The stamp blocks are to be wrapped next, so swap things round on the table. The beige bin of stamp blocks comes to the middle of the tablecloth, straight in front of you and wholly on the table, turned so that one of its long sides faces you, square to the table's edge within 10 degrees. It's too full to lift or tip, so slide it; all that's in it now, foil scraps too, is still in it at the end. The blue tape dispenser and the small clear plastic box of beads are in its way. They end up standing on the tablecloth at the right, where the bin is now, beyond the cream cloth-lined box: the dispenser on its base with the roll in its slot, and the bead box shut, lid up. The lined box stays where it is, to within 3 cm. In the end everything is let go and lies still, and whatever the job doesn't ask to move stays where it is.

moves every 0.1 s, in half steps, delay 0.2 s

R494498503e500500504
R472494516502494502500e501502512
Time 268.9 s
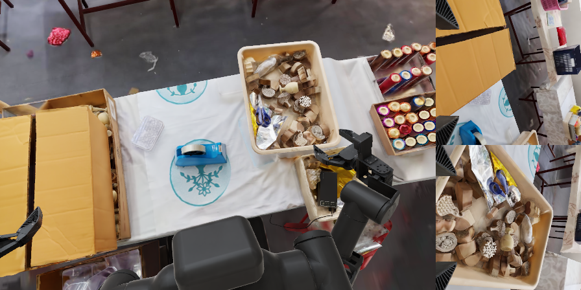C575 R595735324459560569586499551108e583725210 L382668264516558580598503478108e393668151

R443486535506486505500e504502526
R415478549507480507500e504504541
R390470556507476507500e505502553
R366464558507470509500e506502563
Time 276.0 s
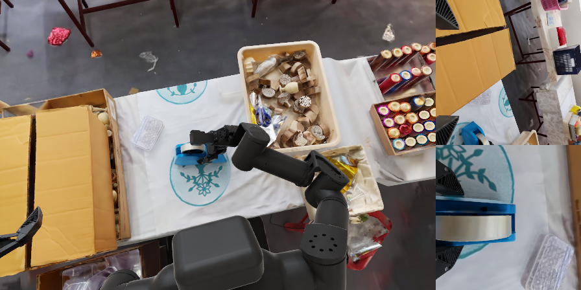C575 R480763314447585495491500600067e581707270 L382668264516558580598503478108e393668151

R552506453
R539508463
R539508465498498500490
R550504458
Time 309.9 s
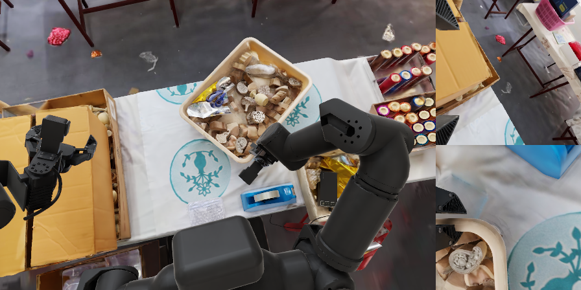C575 R535760312492598518425483564015e575619286 L398679311483567572591539485107e371647204

R478502480496498504490
R480502480496498504490
R482502482
R483502484
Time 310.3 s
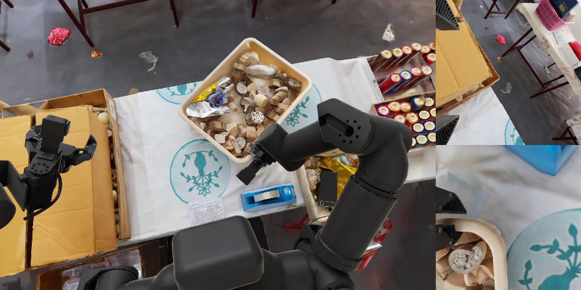C575 R533760311492598517426483565015e574619286 L398679311483567572591539485107e371647204

R485502485
R485500485
R485500485
R489502487
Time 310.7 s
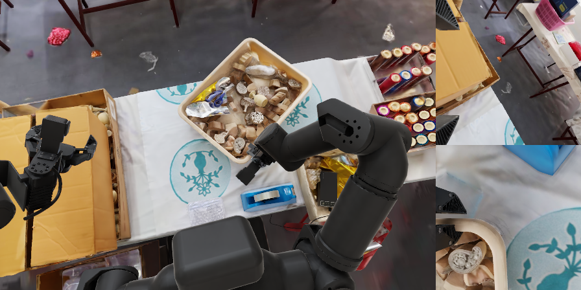C575 R533760311492598517426483565015e574619286 L398679311483567572591539485107e371647204

R493502491
R496500496
hold
hold
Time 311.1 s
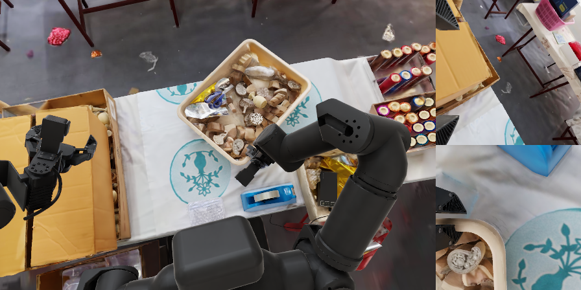C575 R532760310491598516425483564015e574620286 L398679311483567572591539485107e371647204

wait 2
R492500497498502502490
R484498495498504502490
R473498490496508504490
R467500487496508504490
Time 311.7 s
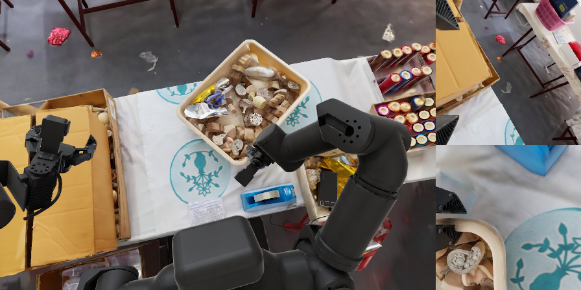C575 R530760309490598515426483565015e574620286 L398679311483567572591539485107e371647204

R463502487496508504490
R463500487496510504490
R463500487496510504490
R463500489498508504490
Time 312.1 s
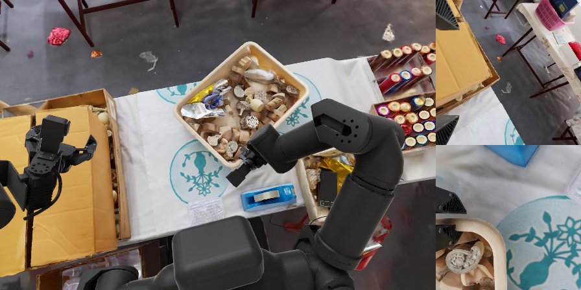C575 R522760306488599512432483571015e572621288 L398679311483567572591539485107e371647204

R463500489498508504490
R463500487496508504490
R461500486495508506490
R463500487495508506490
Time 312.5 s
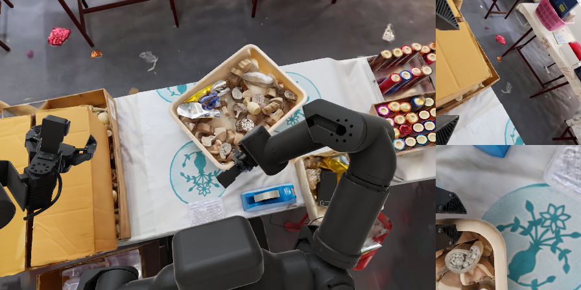C575 R515759303486598510437483575015e569623289 L398679311483567572591539485107e371647204

R463500487496508504490
R463502487496510504490
R463502485496510504490
R465502485496508504490
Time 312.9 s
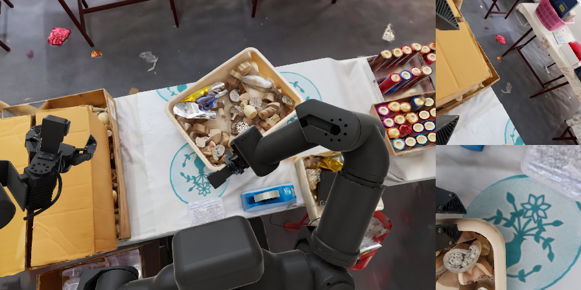C575 R507759300482598509442483580015e566625290 L398679311483567572591539485107e371647204

R465500485496508504490e495520510
R465500487497510506490e495522510
R461500484495510506490
R465500485496508504490
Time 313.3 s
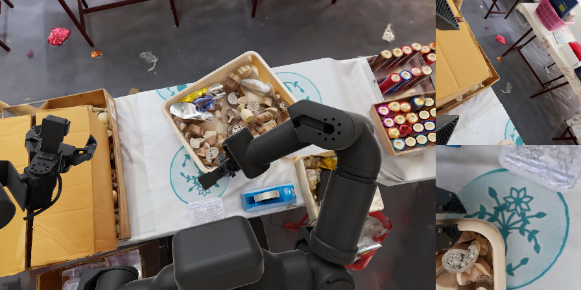C575 R499759297479597508447482583015e563628292 L398679311483567572591539485107e371647204

R463500487497508506490
R463500487495508506490
R463500485495508506490e493526509
R463500485497508506490e493530509
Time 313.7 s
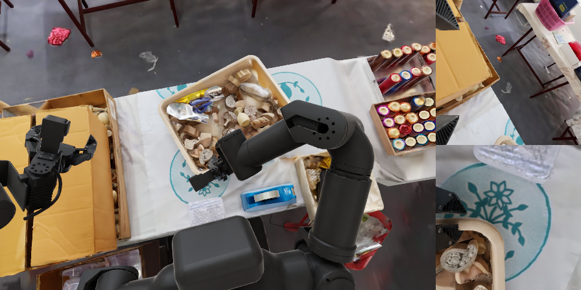C575 R492759294476597506453483586015e561631293 L398679311483567572591539485107e371647204

R459500484495510506490
R459500484495510506490
R461500484497508506490
R461500484495506506490
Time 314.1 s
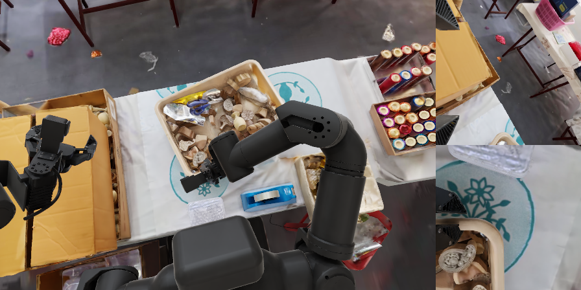C575 R484758292472596506459482589015e559635295 L398679311483567572591539485107e371647204

R461498484495506506490e489530507
R459498486497508506490e491534507
R457498482495508506490
R457498482495508506490
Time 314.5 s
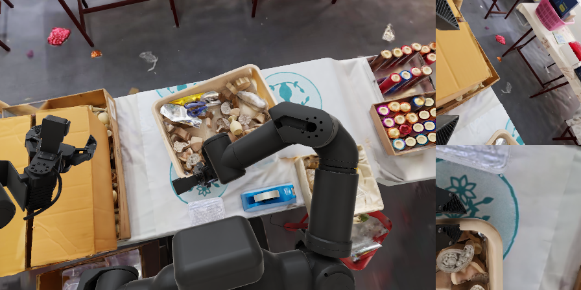C575 R477758289469595506464482591015e555639296 L398679311483567572591539485107e371647204

R457498482497508508490
R459498482497508508490e489532505
R457498482495506508490e489536505
R455498482495506508490
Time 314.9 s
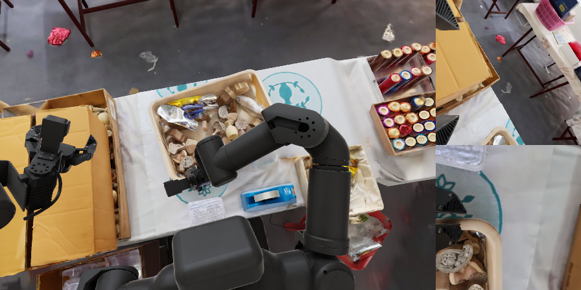C575 R469758286465594507469482593015e552644296 L398679311483567572591539485107e371647204

R457496482497508506490
R458496480495506506490
R458496480495506508490e486534501
R461496484497506508490e490538501
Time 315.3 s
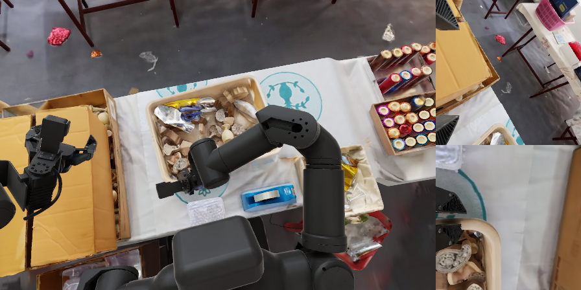C575 R462758283462592507474483595015e549649297 L398679311483567572591539485107e371647204

R469496485497504506490
R475498488
R477496490498504504490
R479496490e498528500
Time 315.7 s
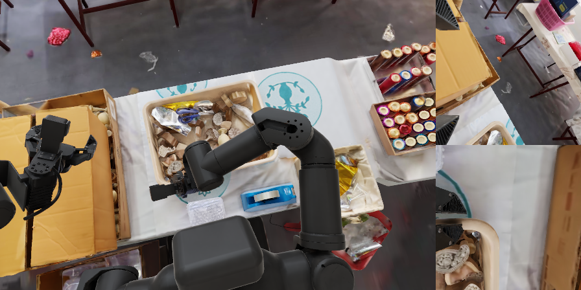C575 R457758281459591507477482596015e548654297 L398679311483567572591539485107e371647204

R481496492e500532500
R481496492
R483496492498502504490
R487496493
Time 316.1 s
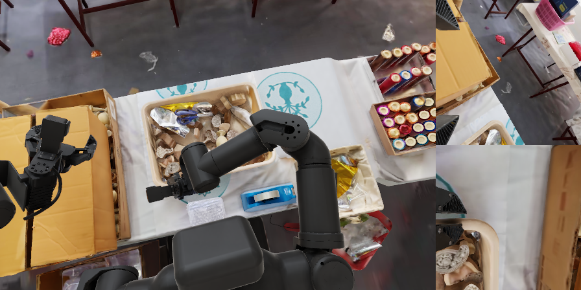C575 R454758280459591507479483596015e547658297 L398679311483567572591539485107e371647204

R490500495
R490502495e504524498
R492502495e506528499
R495500493
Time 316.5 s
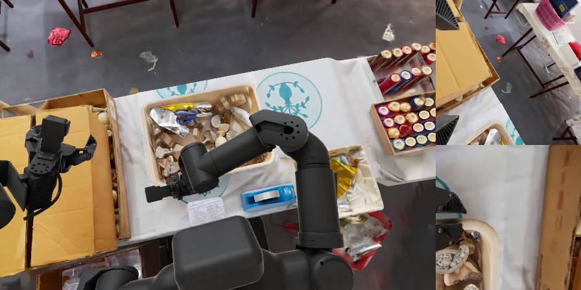C575 R453758280458590508479482596015e547659297 L398679311483567572591539485107e371647204

R494498495
R494498495
R494498495
R494498495
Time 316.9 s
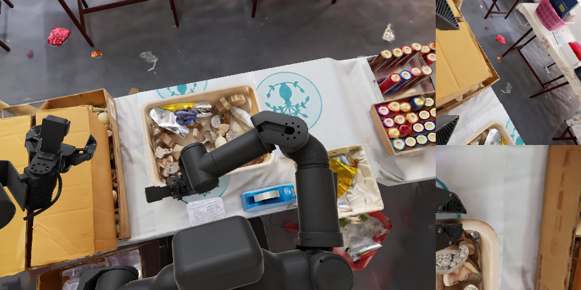C575 R452759280458590507480483596015e547662297 L398679311483567572591539485107e371647204

R496498496
R498498496
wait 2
R500500500500500500540
R500500500500500500540
R510498503500500498540
R516490505500500496540
R511470507502502496540
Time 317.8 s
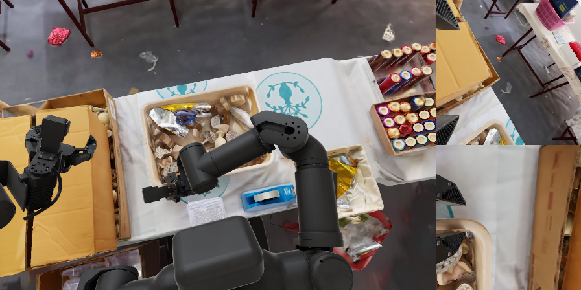C575 R450756279456589506480483596051e547661297 L398679311483567572591539485107e371647204

R509456507502502498540e510486503
R507472509502500498532e510496501
R505496507500500498520
R510510503498500498509
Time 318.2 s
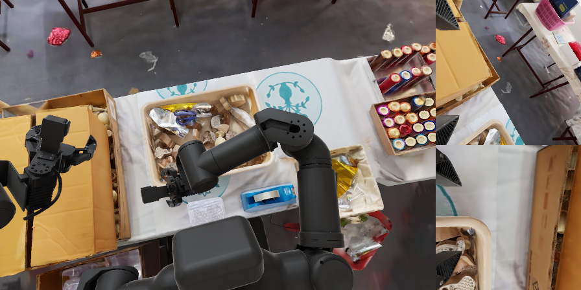C575 R451748279456589508480482596099e548659297 L398679311483567572591539485107e371647204

R510510503
R510510503
R508510501
R508508503
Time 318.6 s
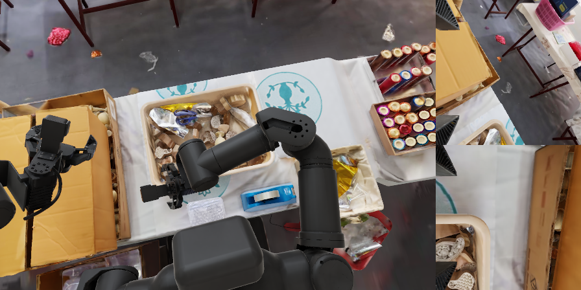C575 R451749279456589507480482596108e549659297 L398679311483567572591539485107e371647204

R506504503
R504502502
hold
hold
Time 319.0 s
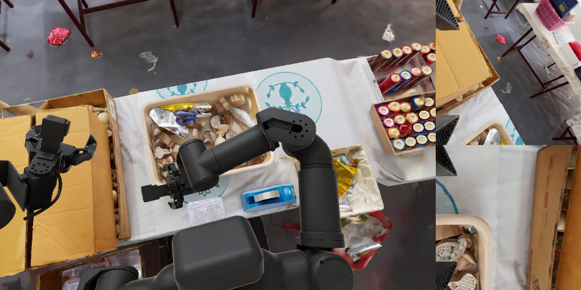C575 R452750280457590507480483596108e550660297 L398679311483567572591539485107e371647204

R509502493498500500500e510510501
R529508472490498503500e540536500
R555512449481494506500e583566493
R586516436477494506500e618590479
R607516431479498508500e640598458
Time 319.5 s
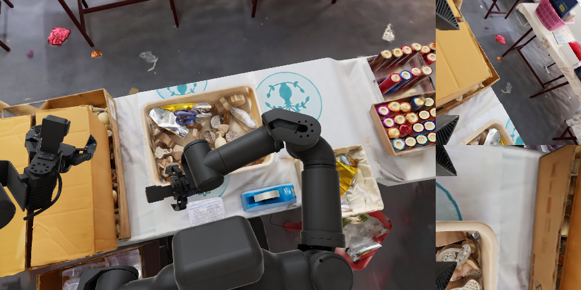C575 R458751275455589501478488597108e559666295 L398679311483567572591539485107e371647204

R622518437483502507500e650590435
R632522444488504499500e644570421
R623520453492506495500e622546417
R600514463496504496500e595526428
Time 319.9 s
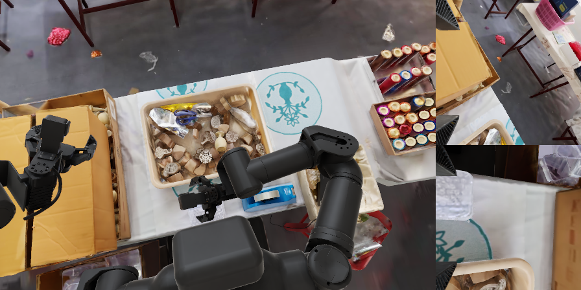C575 R483755264453588491478498597108e585682286 L398679311483567572591539485107e371647204

R564508476498504496500e559510451
R525502488e522504480
R502498498
hold
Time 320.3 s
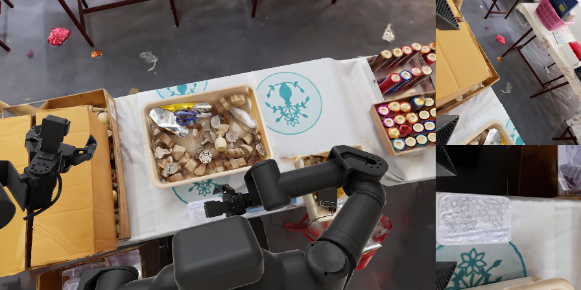C575 R497758258456589491480500598108e600686275 L398679311483567572591539485107e371647204

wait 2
R494510497
R488522497
R477542490
R471554489
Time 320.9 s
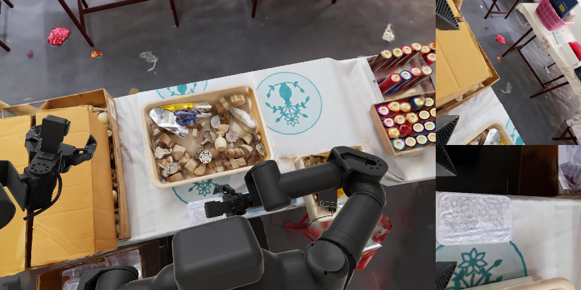C575 R497759259456589492481499598108e599688275 L398679311483567572591539485107e371647204

R471560483
R471560485
R477548486
R483536488
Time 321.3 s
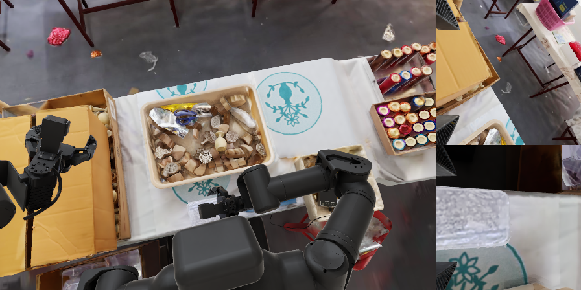C575 R491769258455589492481499598108e594693275 L398679311483567572591539485107e371647204

R489524493
R491518493
R492512495
R494508495
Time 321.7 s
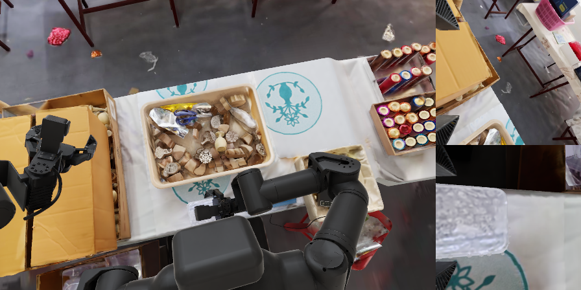C575 R488776257456589492481500598108e591697275 L398679311483567572591539485107e371647204

R496504498500502500460
R498500498500502500460
R498500498498500500460e499492508
R498500500500500502460e499490508
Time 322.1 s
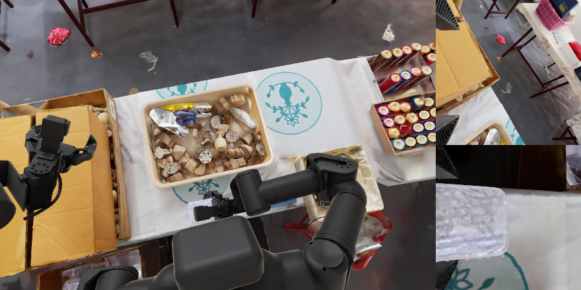C575 R487777256456589492481500598090e590698274 L398679311483567572591539485107e371647204

R498500504502498500460
R500500502500500500460
R500488502
R500476500
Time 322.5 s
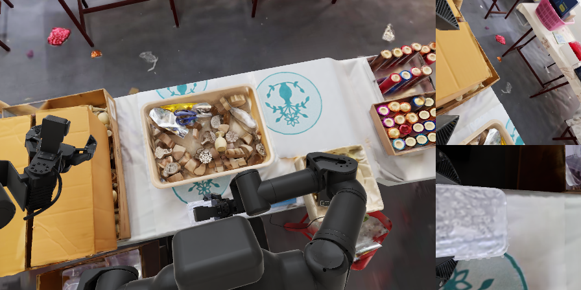C575 R487777256456589492481500598090e590697275 L398679311483567572591539485107e371647204

R498450504
R496430504
R491422509
R489422509
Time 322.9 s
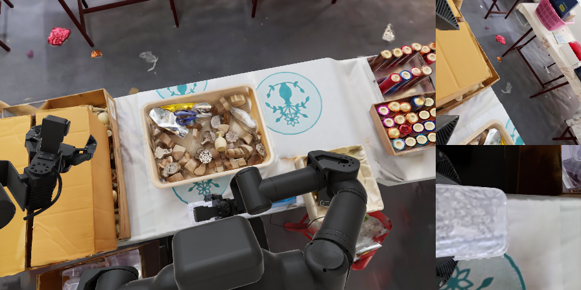C575 R488769255457590490481502598090e589696276 L398679311483567572591539485107e371647204

R491422507
R491422507e484448541
R491420507e484432549
R495422514
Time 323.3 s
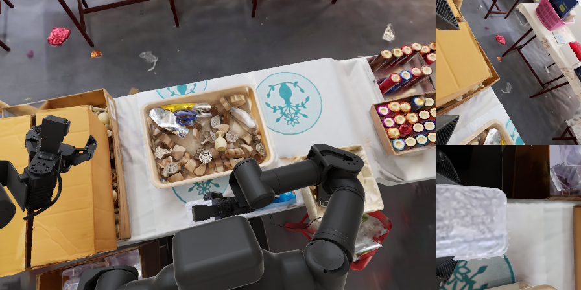C575 R488754255456589490481502598090e587691280 L398679311483567572591539485107e371647204

R493454509
R491484509
R498498502
hold
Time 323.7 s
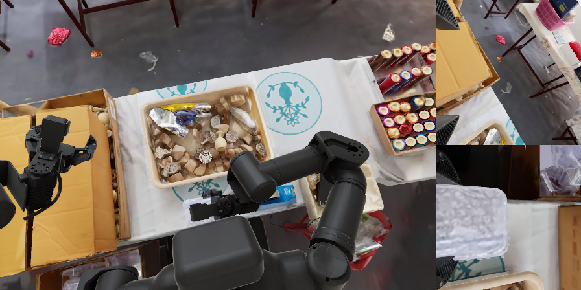C575 R487745256456589491481500598090e585684286 L398679311483567572591539485107e371647204

hold
hold
hold
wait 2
R499500514500504500490e500498500
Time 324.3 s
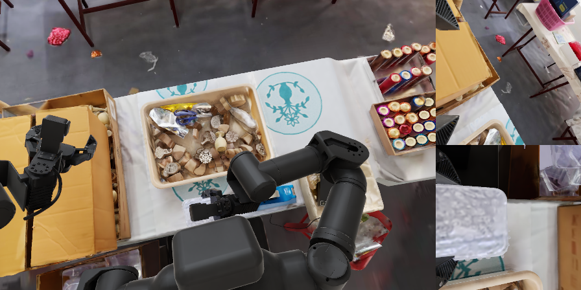C575 R487744256455589491481500598090e586683286 L398679311483567572591539485107e371647204

R495502552500514500490e508498497
R492504608500530500490e519498492
R504508659500546500490e530500485
R528510699500556500490e540500480
R562510728500564500490e546496476
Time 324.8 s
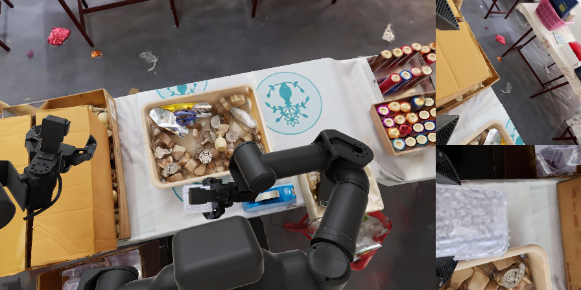C575 R486745276455589500500500600090e589683284 L398679311483567572591539485107e371647204

R605508742500570500490e549494472
R647506738500572500490e551492468
R685504722500572500490e549490468
R712500692498570500490e545488468
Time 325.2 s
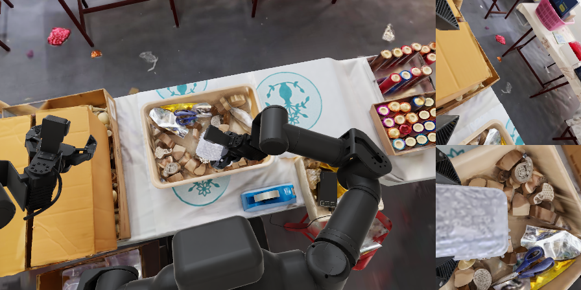C575 R506746325460589522547499588090e599681279 L398679311483567572591539485107e371647204

R723496655498566500490e541486470
R714494616498558500490e537484471
R690494579498548500490e530486475
R646494549500536500490e522490480
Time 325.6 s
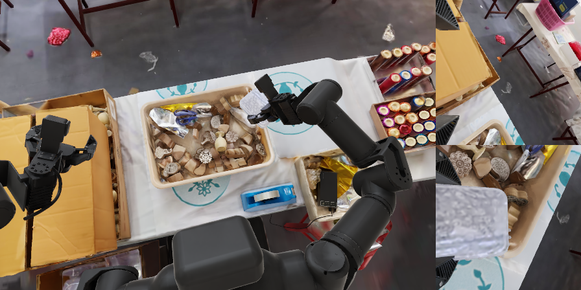C575 R550745359474589537581500558090e607679273 L398679311483567572591539485107e371647204

R588498524500522500490e513496487
R534502507500508502490e505498494
R506504501
R502504498
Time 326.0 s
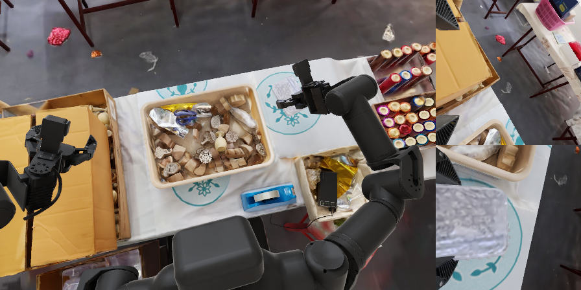C575 R570744366480589541590500543090e611677270 L398679311483567572591539485107e371647204

hold
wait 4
R500514500
R500530500
R500556496
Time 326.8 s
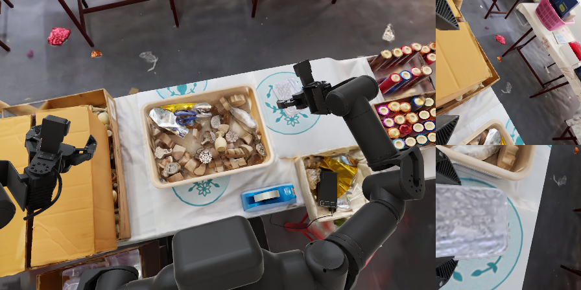C575 R570745366480589542590500543090e611678269 L398679311483567572591539485107e371647204

R500574496
R499552492
R497550492
R498560500
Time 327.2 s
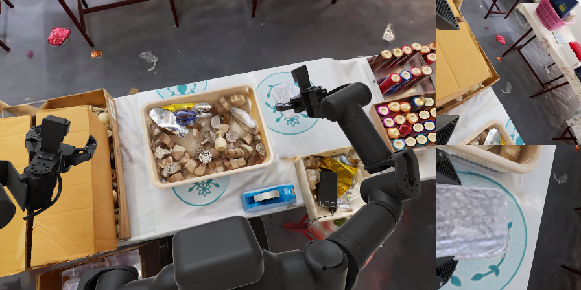C575 R571756365480589541590500543090e610681268 L398679311483567572591539485107e371647204

R497552492
R497554492
R498562502
R499552492
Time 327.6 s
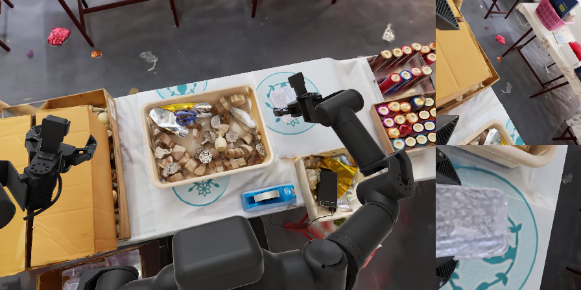C575 R570764367480588542590500543090e609684268 L398679311483567572591539485107e371647204

R497536492
R498532500
R498534496
R499526494
